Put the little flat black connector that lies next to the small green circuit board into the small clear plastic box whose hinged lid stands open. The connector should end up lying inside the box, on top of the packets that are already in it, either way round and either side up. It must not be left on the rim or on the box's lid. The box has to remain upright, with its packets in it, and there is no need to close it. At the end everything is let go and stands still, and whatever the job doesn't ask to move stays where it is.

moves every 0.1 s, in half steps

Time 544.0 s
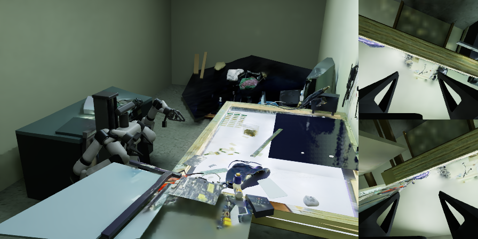C520 R458691632586538466547467582089e362735636 L507693750583540461526534590089e436734818

R499480498502500504500 L501478502502500504500
R498460496503500507500 L501456502502500506500
R499438498503500512500 L500434500505502511500
R503426501504500516500 L498424496508502514500e580420506
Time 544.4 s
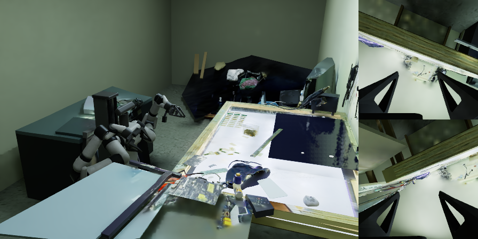C520 R457682630583544467549467581089e366726631 L507684752580547462523534591089e443726819

R503422501505500517500 L498416496508502514500e584414498
R503428503506500519500 L498422494511502515500
R503436501507500517500 L496424495507502512500
R504440500505498507500 L498432494506502510500
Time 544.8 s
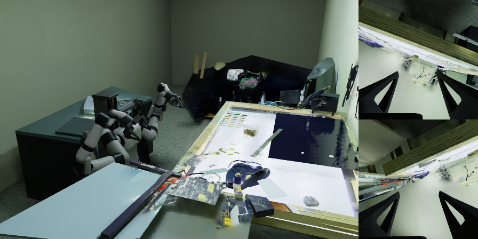C520 R457667631580551469551468580089e373711624 L507669752576554464521533592089e454711819

R506470498505500513500 L500464494506502508500
R504468494503502512500 L507468495506500508500
R499448498499502507500 L504452498506500504500
R498436494 L501434502
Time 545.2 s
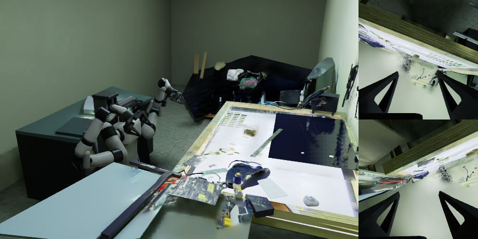C520 R457661630578555471552468579089e372702625 L508663752573558463520533592089e453701819

R498432494 L500430504
R500434494498500501500 L500430504
R499454498498502505500 L501452502
R498454496499502507500 L499450503
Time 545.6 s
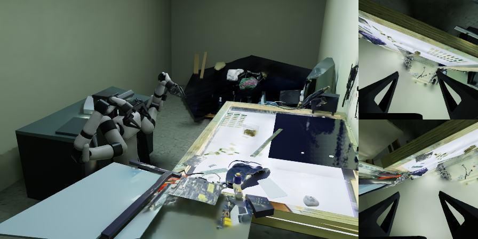C520 R457652630578555471552469580089e372692625 L508653752572559463520533592089e453691819

R498448496 L499442503
R497436493 L500430504
R495434493 L500430506
R495434493 L500428506
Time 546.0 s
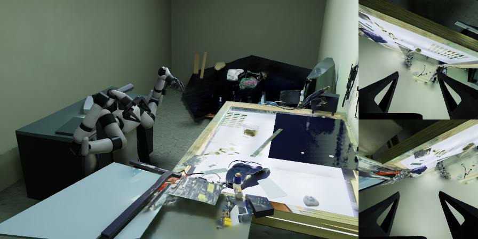C520 R457642630578556471552469580089e372682625 L508643753572558463520533592089e453682819

R495436493 L500428504
R497434493 L500428504
R497434493 L500428504
R497434493 L500426504
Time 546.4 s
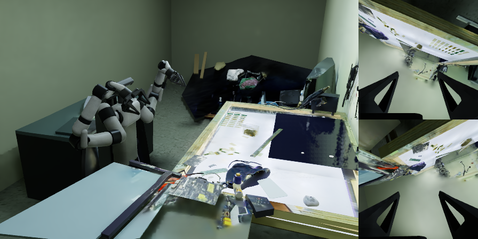C520 R457631629578555471551468580089e372672625 L508632753573558463520533592089e453672819

R497436493498502501500 L500426504
R496456495498502505500 L499448503
R496456495498502505500 L499448503
R498454494 L499450503
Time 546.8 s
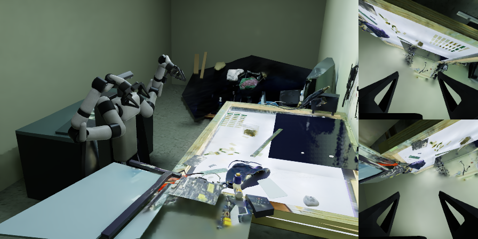C520 R457623628578556471552469580089e371663625 L509623754572559463520533592089e453662819

R497448493 L500444504
R498460494 L500456504
R498468494 L499464503
R498484496 L499480503
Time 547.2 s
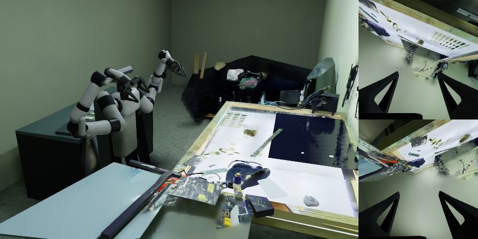C520 R456616628578556471552470580089e371656625 L509617754572559464520532592089e452656819

R498490496 L499486503
L499496503
hold
hold
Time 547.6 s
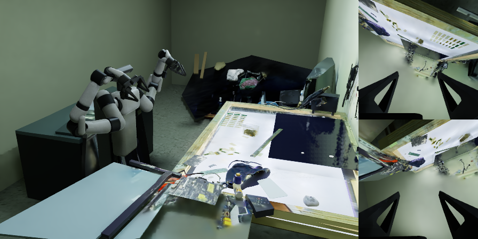C520 R456616628577556471552470580089e371655625 L509616754573559464520532593089e452654819

hold
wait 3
B505502503
B509504506
B514506509
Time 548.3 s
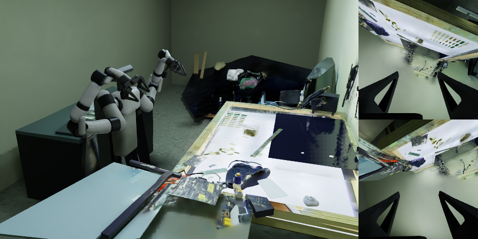C520 R457616628577556471552470580089e372655625 L509616755573558465520531593089e452654819

B517507510
B518507510
B518507510
B518508510
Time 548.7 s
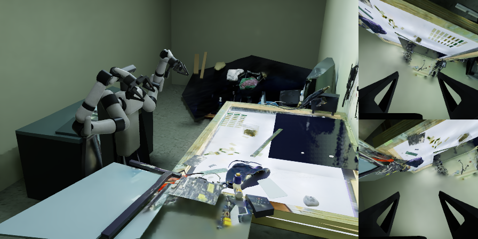C520 R464616629578556472550470581089e379655625 L513616757574558466518531593089e455654820

B518508510
B518508510
B518508509
B518507509
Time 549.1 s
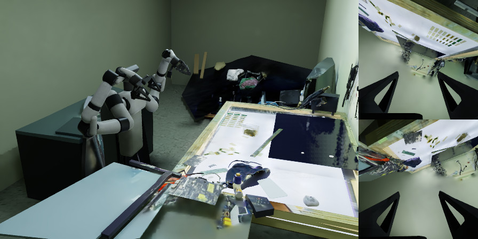C520 R471616630579556474549470582089e386655624 L518616759575558468516531594089e458654821

B518507510
B518507510
B518508510
B518508510
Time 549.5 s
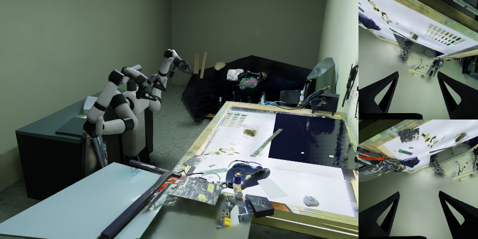C520 R477616631579556475547470583089e392655624 L521616761575558469514531594089e460654822

B518508510
B518508510
B518508510
B518508510
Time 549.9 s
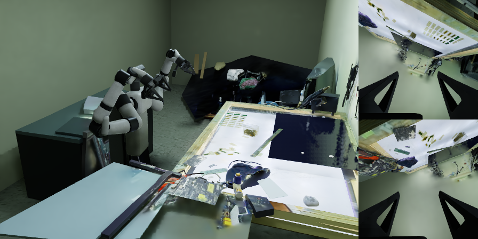C520 R485616633580556477545470584089e400655623 L526616764576558471512531594089e464654824

B518508509
B518507509
B518507510
B518507510
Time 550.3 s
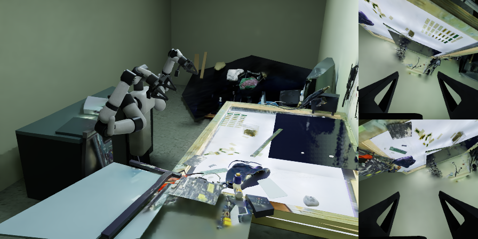C520 R492616635580556479543470585089e407655623 L530616767577558473510531595089e466654825

B518508510
B518508510
B518508510
B518508509
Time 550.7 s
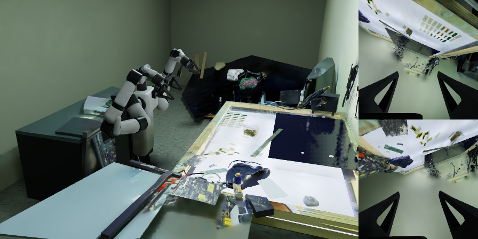C520 R499616637580556481541470586089e414655623 L534616770577558475508531595089e469654826

B518507509
B518507510
B518507510
B518508510
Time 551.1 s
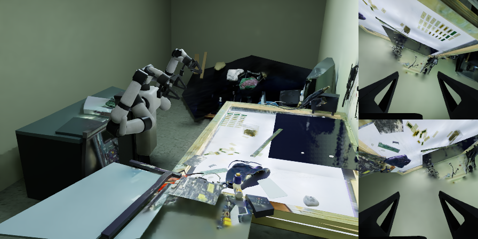C520 R506616639581556482540470587089e422655624 L538616772578558476506531595089e472654827

B518508510
B518508510
B518508510
B518507509
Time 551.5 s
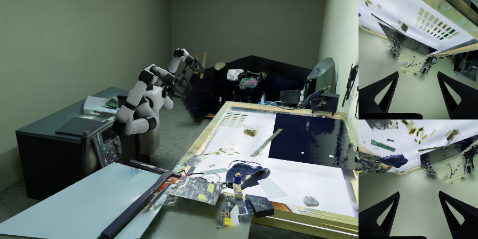C520 R513616641581556484538470588089e429655624 L542616775578558478504531595089e474654829

B518507509
B518507510
B518508510
B518508510
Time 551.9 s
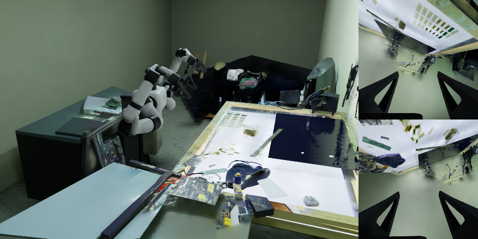C520 R519616643582556486536470588089e436655624 L545616778579558480501531595089e477654830

B518508510
B518508510
B518507510
B518507510
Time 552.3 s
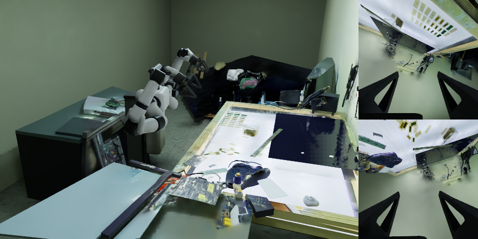C520 R526616646582556488534470589089e443655625 L549616781579558481499531595089e480654832

B518507510
B518507510
B518508509
B518508509
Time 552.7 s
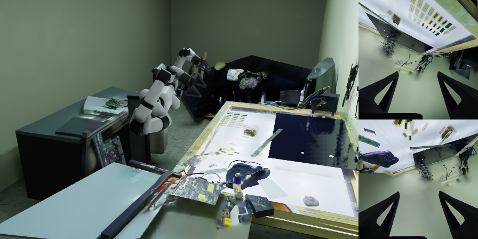C520 R532616648582556489532470590089e449655626 L552616784579558483498531595089e482654833

B519508510
B519507510
B519507510
B518507510
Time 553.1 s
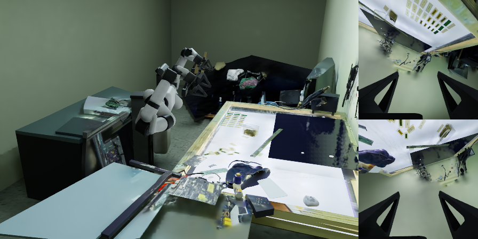C520 R539616651582556491530470591089e457655627 L557616787580558485495531595089e485654835

B518508510
B518508510
B518508510
B518507509
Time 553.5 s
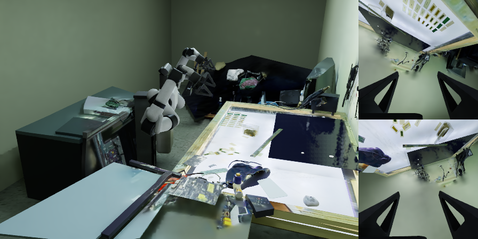C520 R545616654582556493528470591089e463655628 L560616790580558486493531595089e487654837

B518507509
B514505507
B509504504
B505502502
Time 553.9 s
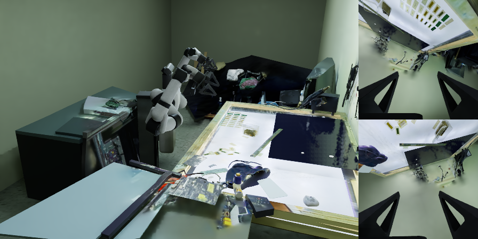C520 R550616656583556494527470592089e469655629 L563616793580558488492531595089e490654838

hold
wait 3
R502498500e500498500
R506498499502502502500e502496500
R510500499506502503500e506494497
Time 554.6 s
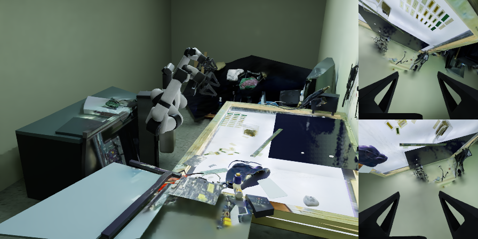C520 R551616656582556494527470592089e470655629 L563616793580558488492531595089e490654838

R516502497509502505500e508494497
R522498494511504505500e512490497
R524496496512504505500e514488495
R532498495515504507500e518486494
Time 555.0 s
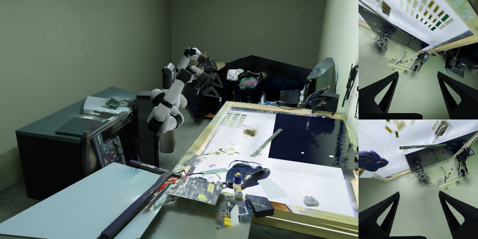C520 R556618654579561496532465588089e472654628 L563616793580558488492531595089e490654838

R536496497517506507500e520484494
R538492499517506507500e522482494
R540494496519506508500e524480494
R544496494521508508500e523478492
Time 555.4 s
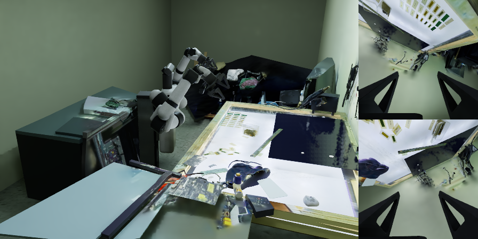C520 R563620652574567500539458582089e476651627 L563616793580558488492531595089e490654838

R548496494521510508500e525476492
R548494494521510510500e526472494
R546494496521512510500e526470494
R548496494521514510500e524468494
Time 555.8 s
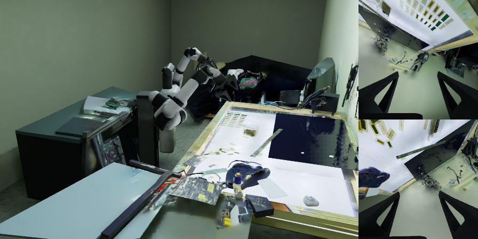C520 R573622650567574504550450571089e481647626 L563616793580558488492531595089e490654838

R549498491521514512500e524466494
R547498492521516512500e524462496
R547496492521518512500e522460496
R545498488521520512500e518460496
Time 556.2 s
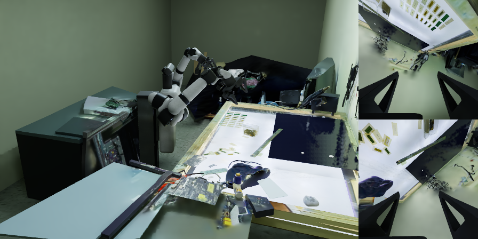C520 R581624647560580508562448559089e484642626 L563616793580558488492531595089e490654838

R543500486521522512500e516458499
R539500484519524510500e512458499
R535500483517524510500e510454501
R531504483517526512500e508454503
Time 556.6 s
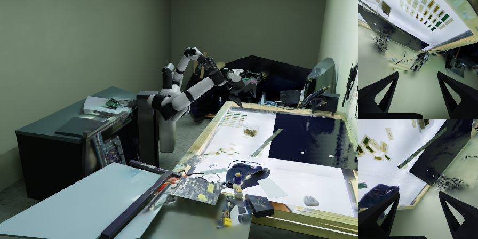C520 R590629642550586511578449536089e487633626 L563616793580558488492531595089e490654838

R524504480515528513500e504452504
R520508478513530513500e501452506
R514510475513530511500e497454506
R506508473511530511500e493454509
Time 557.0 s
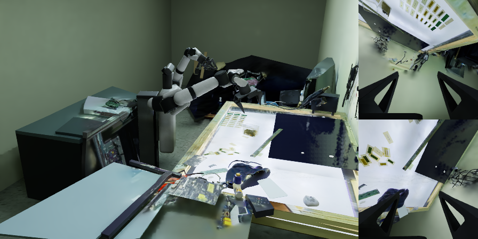C520 R593636636540591509590459514089e488625627 L563616793580558488492531595089e490654838

R500502474511532509500e489454511
R495504470509534507500e487456511
R489510469509534509500e485462511
R479518466509534511500e483466512
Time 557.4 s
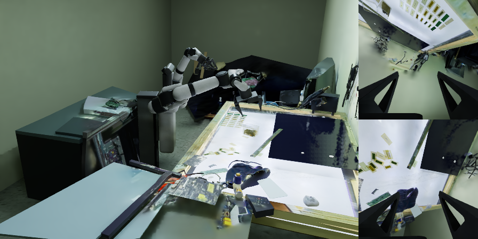C520 R592640631535593508593465492089e486619629 L563616793580558488492531595089e490654838

R470530463509536513500e479466512
R469522465505536510500e475468512
R465510467503534506500e473470514
R457518464501534508500e471472515
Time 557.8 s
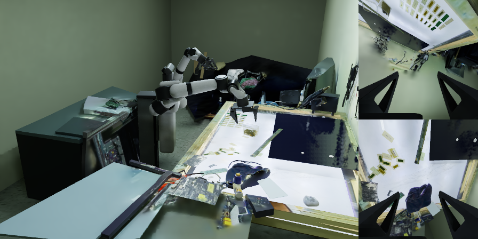C520 R583651623524597506591479465089e481613631 L563616793580558488492531595089e490654838

R453520466501534510500e471476515
R451518468501532508500e471478515
R445524469501532508500e467480515
R441528471501532510500e467484513
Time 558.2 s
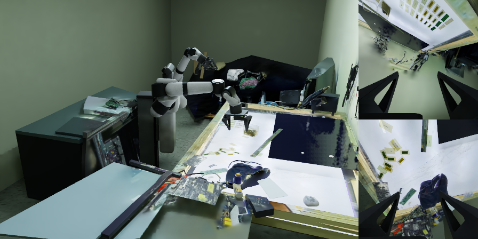C520 R572659617516599504583489445089e476609634 L563616793580558488492531595089e490654838

R444520475499528508500e469488513
R444518475499526506500e467488513
R444520479499526506500e469490513
R446518479497526506500e471492513
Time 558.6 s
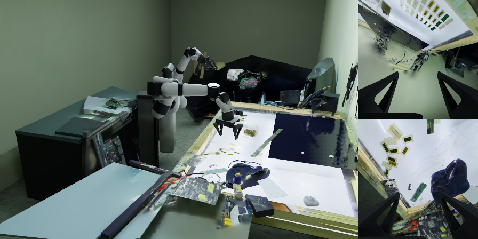C520 R560666614508600503572496431089e470608636 L563616793580558488492531595089e490654838

R448518481497524506500e473494510
R451518486499520506500e475496510
R455514488498518504500e475496510
R461510487496518502500e477496508
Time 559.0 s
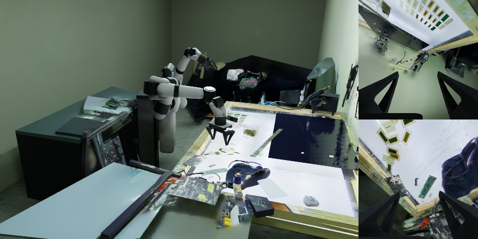C520 R550671612503600502563500422089e466608638 L563616793580558488492531595089e490654838

R465508487496516502500e481498508
R469508489496512502500e484498505
R477504492496510502500e488498505
R483500491496508500500e490498503
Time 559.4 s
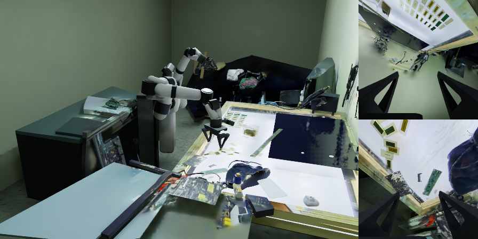C520 R544674611500600501557501418089e463608639 L563616793580558488492531595089e490654838

R487500493e494498503
R495496494e496498502
R499494494
R500496496
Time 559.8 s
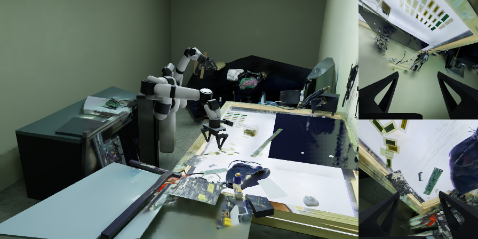C520 R543674611500600501557501418089e462608639 L563616793580558488492531595089e490654838

R500496496
R500496496
R500498496
hold
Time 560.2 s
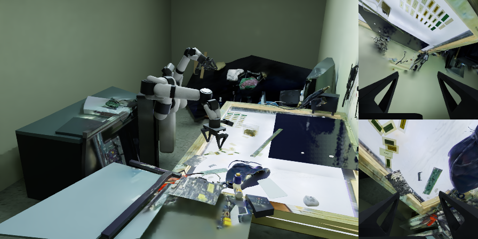C520 R543674611500600500556500417089e462608639 L563616793580558488492531595089e490654838

hold
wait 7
R498510498500500502492
R496524496500500502492
R493552495502498500460
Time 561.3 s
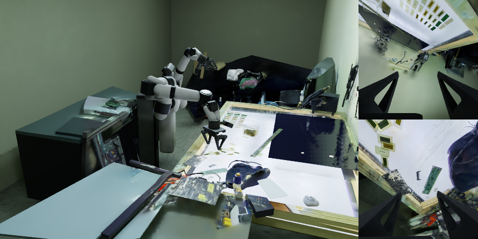C520 R542676609500600499555499417080e462608639 L563616793580558488492531595089e490654838

R491576495502496502460
R492582497502494502460
R496572500502494502476
R503554506502494500493
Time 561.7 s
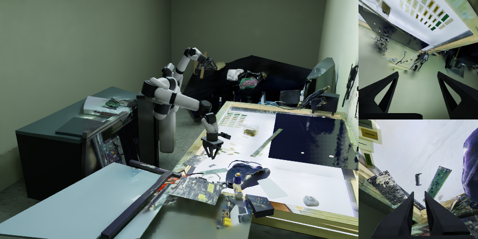C520 R540692607500600499556499417023e464610638 L563616793580558488492531595089e490654838

R505546508
R505532506
R503524506
R505512508
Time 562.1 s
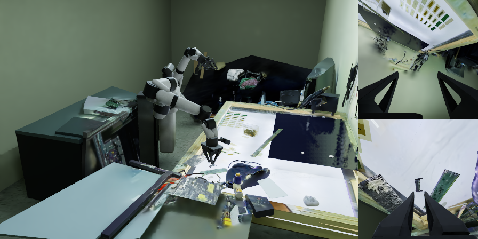C520 R540698607500600498557499418022e466611637 L563616793580558488492531595089e490654838

R505504508
R505502508
R505502506
R505502506
R505502506
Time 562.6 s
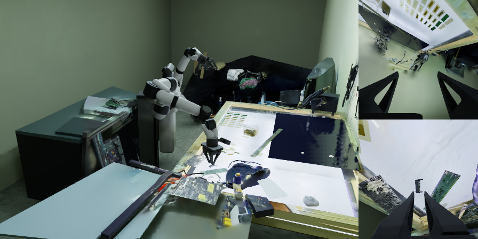C520 R540698607500600499557499418022e467611637 L563616793580558488492531595089e490654838

R503500506
R502498504
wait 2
R500504504
R503510508
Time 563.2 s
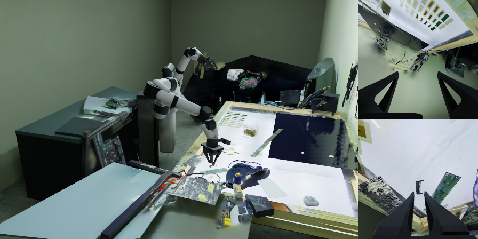C520 R541699608500600499558499418022e467611637 L563616793580558488492531595089e490654838

R501516506
R498516504
R498512500
R500508500
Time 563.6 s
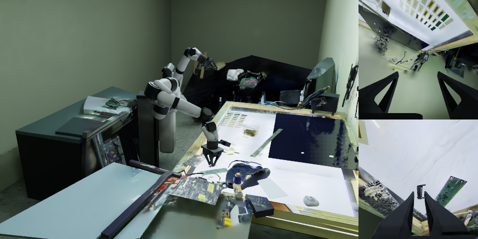C520 R541702609500600500558500418022e468612636 L563616793580558488492531595089e490654838

R500504500
hold
hold
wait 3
R498500498500500500477
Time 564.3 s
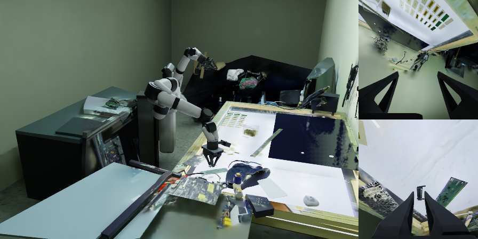C520 R541702609500600500558500418017e468612636 L563616793580558488492531595089e490654838

R498500498500500502477
R496494500500500502489
R496494502500500500493
R496494500500500500493
R496496500500500500493
R498496502
R498496502
R500496502
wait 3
R500480502
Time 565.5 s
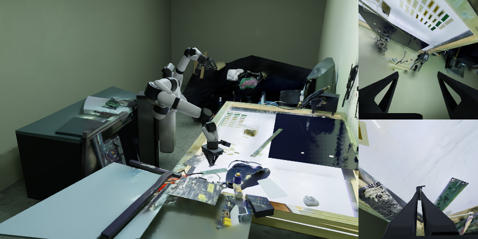C520 R541702610500600500558500419007e468611637 L563616793580558488492531595089e490654838

R500462500
R506420503
R512386503498500500493
R535376531498490498493
